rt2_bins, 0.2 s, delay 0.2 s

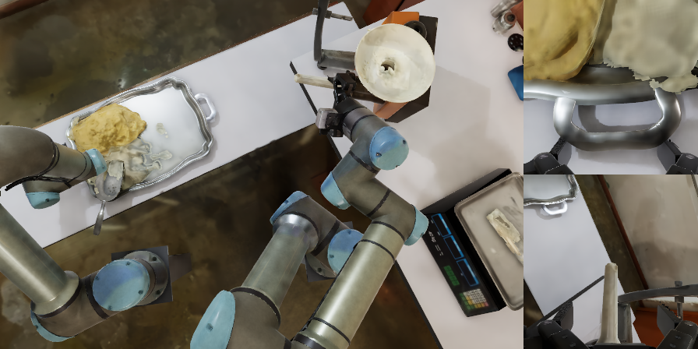R 404 -281 442, 68 13 -72, 73 -18 65, 87. L 380 554 13, 0 1 -100, -96 -26 0, 87. Camera 62 -4 1407, 16 -8 -98, -13 -99 6

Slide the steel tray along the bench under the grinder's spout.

0 128 128 128 128 128 128 0 129 125 127 128 128 128 1
